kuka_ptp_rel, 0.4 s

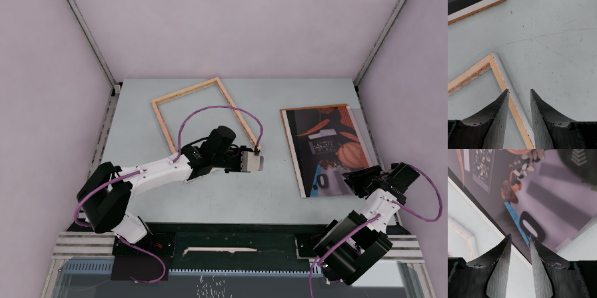R joints -49 57 27 -25 -32 30, 219 -396 89, 71 -1 -70, -66 -37 -66, 20. L joints -50 89 56 -6 19 46, 252 -40 146, 23 -78 -59, -91 5 -42, 23. Camera -167 14 959, 50 3 -87, 1 -100 -2

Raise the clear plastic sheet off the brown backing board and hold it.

R: PTP_REL {A1 -9.67, A2 4.74, A3 -3.66, A4 5.52, A5 -6.68, A6 0.01}
R: GRIP(16.5)
L: PTP_REL {A1 -5.02, A2 8.63, A3 0.33, A4 9.54, A5 1.14, A6 12.11}
L: GRIP(20.8)
